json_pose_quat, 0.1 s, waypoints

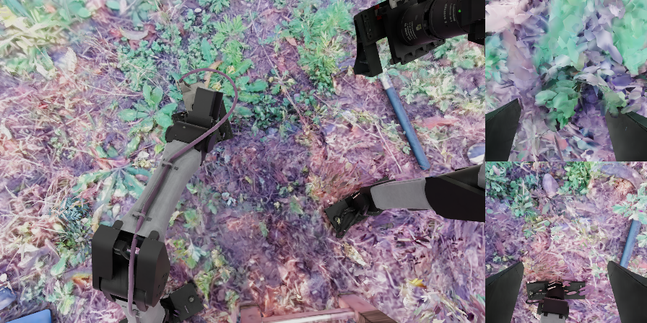R 278 -361 483, 45 0 -89, -2 -100 -1, 87. L 378 -9 213, 46 -10 -88, -20 -98 1, 85. Camera 145 -12 940, 16 -7 -99, -46 -89 -1
{"right": {"position": [0.278, -0.361, 0.483], "rotation": [0.003, -0.973, 0.011, -0.231], "gripper": 0.087}, "left": {"position": [0.378, -0.009, 0.213], "rotation": [0.029, 0.966, -0.094, 0.240], "gripper": 0.085}}

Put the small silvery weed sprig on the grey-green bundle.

{"right": {"position": [0.278, -0.361, 0.484], "rotation": [0.003, -0.973, 0.011, -0.232]}, "left": {"position": [0.380, -0.008, 0.209], "rotation": [0.013, 0.966, -0.084, 0.246]}}
